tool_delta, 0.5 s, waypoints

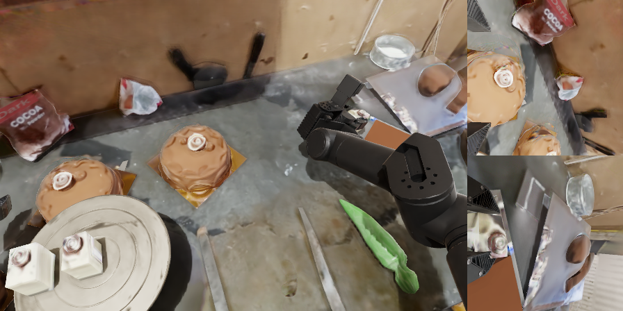R 384 656 607, 70 47 54, 61 0 -79, 48. L -464 491 259, 18 58 79, 98 -1 -21, 108. Camera 709, 0 82 57, 100 0 0

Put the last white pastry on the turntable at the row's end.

R551490461507500497498
